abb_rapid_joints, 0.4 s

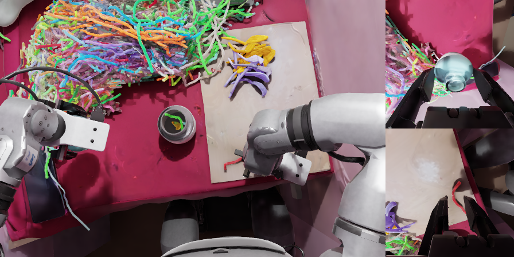R joints -99 -41 109 -20 -57 -50 32, 169 -92 44, -3 -7 -100, -90 43 0, 27. L joints -101 92 -101 -7 -11 5 -73, 253 257 133, -1 1 -100, -96 29 1, 67. Camera 156 -17 718, 14 8 -99, -10 -99 -10
T_ROB_R: MoveAbsJ [-99.0,-40.7,108.9,-20.0,-56.5,-50.2,32.4], vmax, fine, tool0;
T_ROB_R: g_MoveTo 27.2;
T_ROB_L: MoveAbsJ [-101.1,92.0,-101.4,-6.9,-10.7,4.6,-73.0], vmax, fine, tool0;
T_ROB_L: g_MoveTo 67.5;

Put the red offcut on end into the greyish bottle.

T_ROB_R: MoveAbsJ [-98.5,-40.2,109.4,-18.4,-54.9,-49.9,33.0], vmax, fine, tool0;
T_ROB_R: g_MoveTo 27.5;
T_ROB_L: g_MoveTo 54.8;
